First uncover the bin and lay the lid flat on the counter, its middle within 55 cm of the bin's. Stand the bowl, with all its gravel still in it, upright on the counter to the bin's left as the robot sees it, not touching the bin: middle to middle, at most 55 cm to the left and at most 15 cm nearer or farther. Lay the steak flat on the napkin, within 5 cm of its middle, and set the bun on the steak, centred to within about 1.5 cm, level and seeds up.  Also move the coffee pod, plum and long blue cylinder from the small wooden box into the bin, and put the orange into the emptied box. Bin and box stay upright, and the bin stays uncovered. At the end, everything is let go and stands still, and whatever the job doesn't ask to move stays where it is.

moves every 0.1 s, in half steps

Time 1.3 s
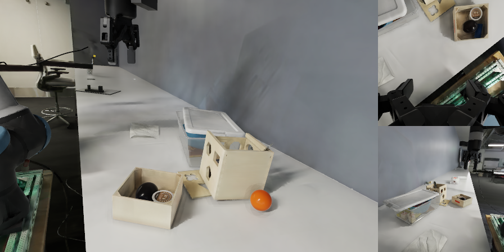C518 R454511406503600500474500403085

R517512523503514497460
R532526545507528493460
R554546580511546488460
R567556597512556487469
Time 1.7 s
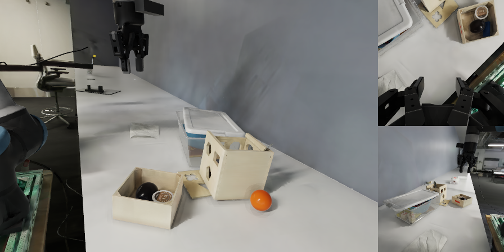C518 R461516415509600503455507411047

R575564612513564485485
R575566609515564486494
R572566609516564485500
R573566607513564485500
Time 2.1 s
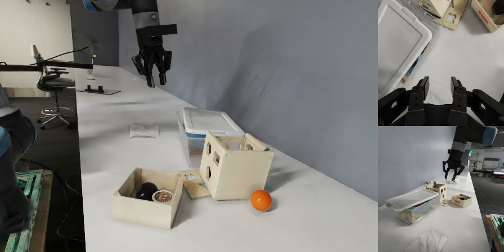C518 R476527435521597506425521437036

R572566609513564485500
R573568607513562485500
R573568605513562485500
R574566603513562485500
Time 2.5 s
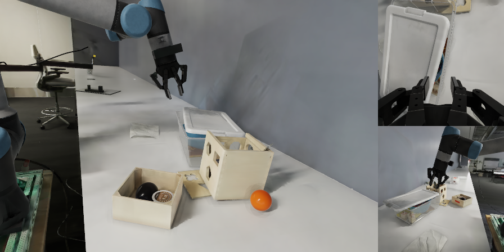C518 R490539455534594503409533474036

R559558581511548488500
R545550558508534491500
R521530527503514497500
R508514512500506500500
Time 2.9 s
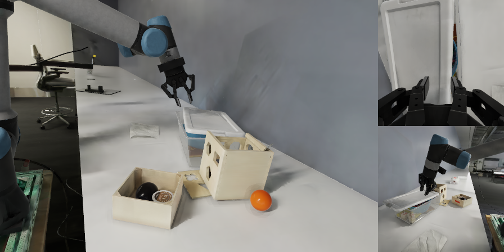C518 R498546464539592500408539494036

hold
R497504500
R499504501
R499504501
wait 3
R504528501
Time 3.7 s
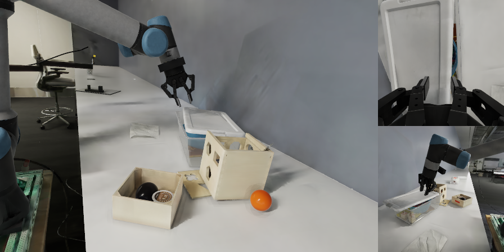C518 R498547465538592500408538494036

R513554503
R516566503
R516558500
R513542498501502493500
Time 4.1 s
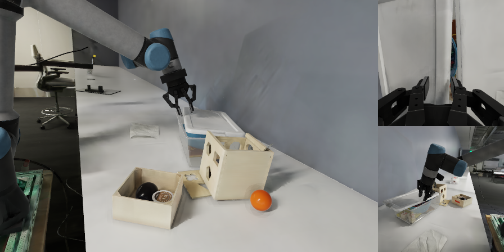C518 R500557466539592500408539494036

R515532498501502487500
R518520497503500476500
R520516499501498469500
R513510498501498477500
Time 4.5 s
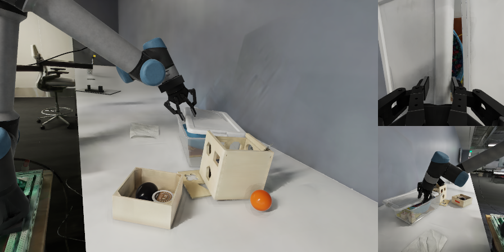C518 R503560465552585501415552494036

R504504498499500492500
R500500500500500500464
R500496500500500500464
R501496499500500500467
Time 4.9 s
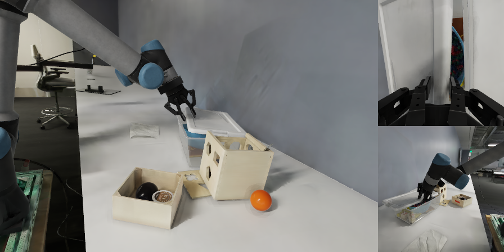C518 R504560465554584501416554494030

R501498499500500500471
R501500499500500500471
R501500499500500500471
hold
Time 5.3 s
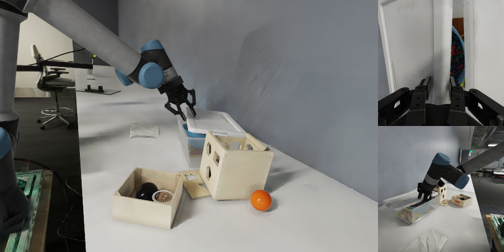C518 R504560466554584501416554494029

hold
R503478500499502510490
R506456500500502521490
R510438501498502530490
R514434502499500531472
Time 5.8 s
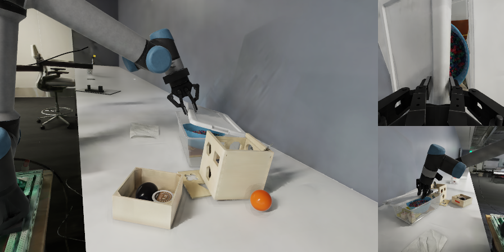C518 R505553466542591500409542494027

R521432503499500531473
R526436501499500531474
R524436503499502526474
R520434502500502518475
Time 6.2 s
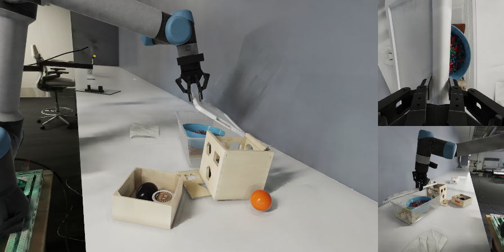C518 R508541466524597499403524494026

R511436502501500508490
R507438501
R504462501
R503480500
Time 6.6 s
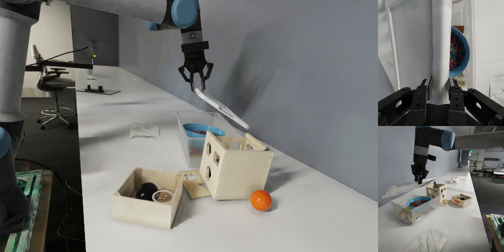C518 R509532466521598499402521494026

R503494500
R503494500
R503494500
R503496500
R501496501
R501496501
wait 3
R497476519
R492454536
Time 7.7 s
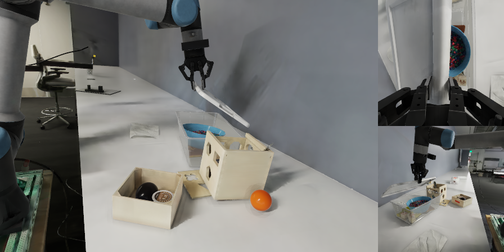C518 R509529468522598499403522494025

R484456585500498500490
R477474619501496501490
R472490646501494501490
R472494646501494501490
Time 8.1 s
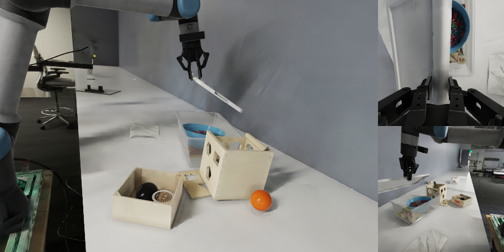C518 R506523485522598501403522493025

R471498648501494501490
R472498646
R471502645501494501490
R469506646
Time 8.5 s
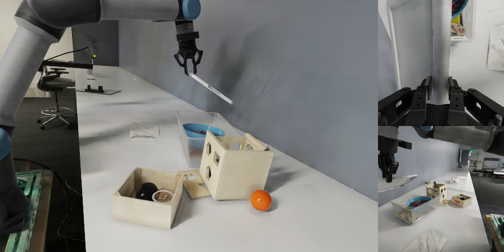C518 R501522515522597503403522489025

R469524644501494499490
R469538644501494496490
R468574624502494491490
R468596608502496489490
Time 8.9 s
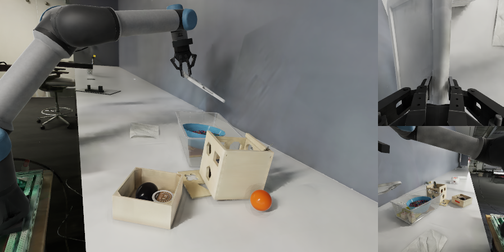C518 R496529539526596506405526486025

R473628567502498486490
R478642540502498486490
R482654511500500484490
R483648504500500484490
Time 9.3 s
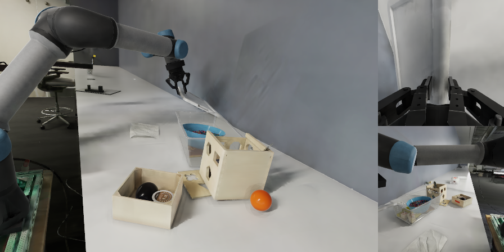C518 R493554546535593507408536486025

R482646500502500480490
R479644500503500479490
R477622499504500469490
R476602497503500463490
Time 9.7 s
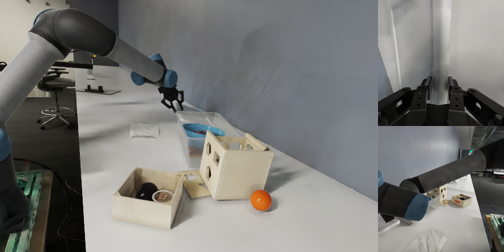C518 R490577546551586509415552488025

R481570497503498473490
R487556499501500487490
R493532499
R493524499
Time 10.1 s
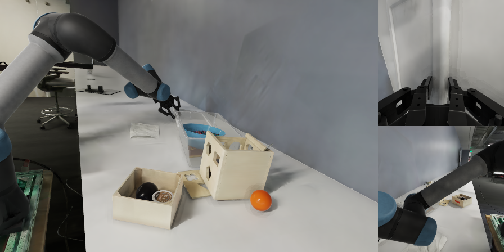C518 R489583546559580511421560489025

R484514497497498503514
R477510496497498503514
R479510497497498503514
R487510499497500500507
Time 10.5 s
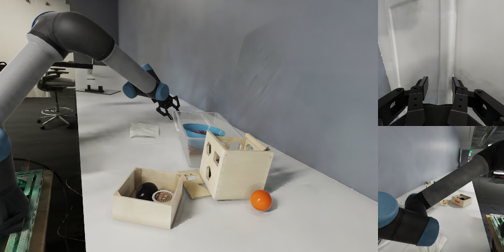C518 R487584545559580511420560488039

R493510499
R494508500
R494510500
R494508500
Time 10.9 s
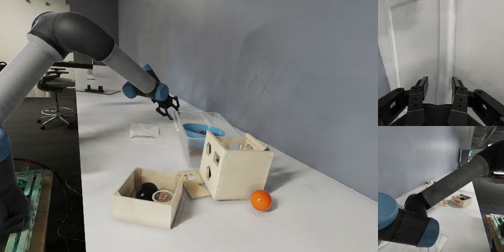C518 R486584545559580510421560488039

R496508499
R497506500
R497504500
hold
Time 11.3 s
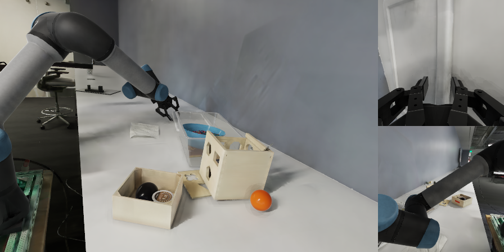C518 R486585545559580510421560488039

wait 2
R483474495
R464448489
R447410466500492503500
R444390445499486504500
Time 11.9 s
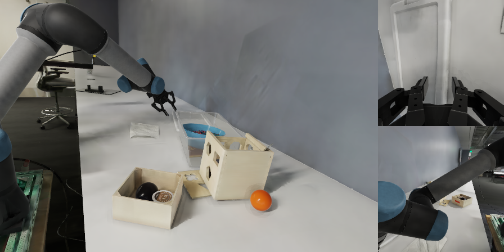C518 R479575542557581511420558485039

R463390409496476504491
R487404387495470506491
R517430366493462507492
R531444362492460509500
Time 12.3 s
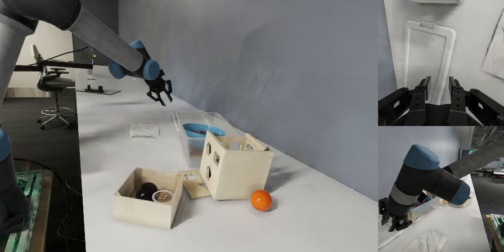C518 R477560521550584519422554467030

R547462360492458509500
R554468361493458507500
R558476359495458509500
R558480359493458507500
